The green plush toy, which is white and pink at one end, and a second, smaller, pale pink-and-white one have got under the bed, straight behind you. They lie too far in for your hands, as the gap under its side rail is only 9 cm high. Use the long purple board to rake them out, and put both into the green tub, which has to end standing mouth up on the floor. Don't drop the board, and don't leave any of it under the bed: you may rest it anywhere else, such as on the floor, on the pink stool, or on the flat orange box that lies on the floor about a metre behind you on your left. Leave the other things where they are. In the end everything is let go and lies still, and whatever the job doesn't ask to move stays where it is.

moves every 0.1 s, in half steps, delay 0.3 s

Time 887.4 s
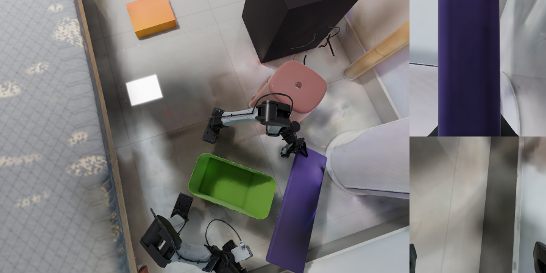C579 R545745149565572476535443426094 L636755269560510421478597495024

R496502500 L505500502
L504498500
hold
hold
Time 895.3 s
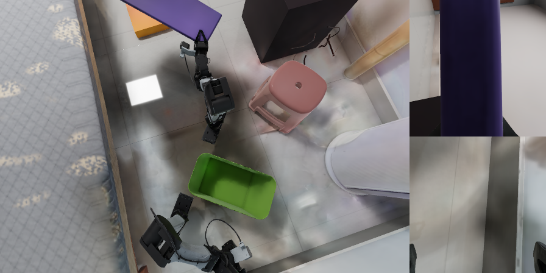C579 R544745149565572475534444424094 L495700418498483598508402483024

L425508547493482515490
L431506544494484519490
L429510543493484515490
L426514542490486514490
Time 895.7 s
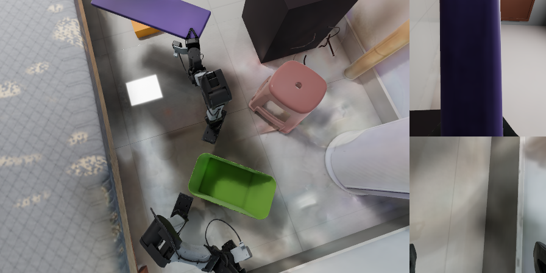C579 R544745149565572475534444424094 L482707425489494599493400493024

L437506536492488520490
L434510535494488517490
L431512538493488515490
L444502533496490523490
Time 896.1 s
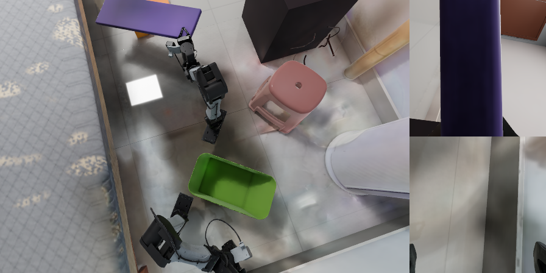C579 R544745149565572475534444424094 L474712430485503599479402500024

L441506530493490522490
L439508531491490522490
L445500529495492527490
L445502524495490527490
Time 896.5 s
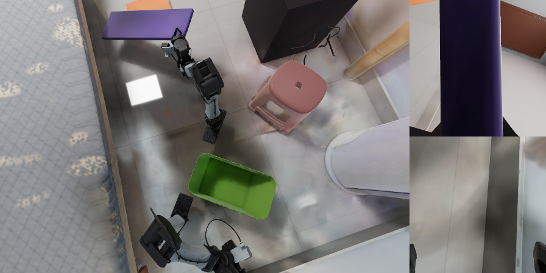C579 R544745149565572475534444424094 L466717433481511598466406504024

L450504525493492528490
L450502525493492528490
L456500520495494534490
L460498519495494534490
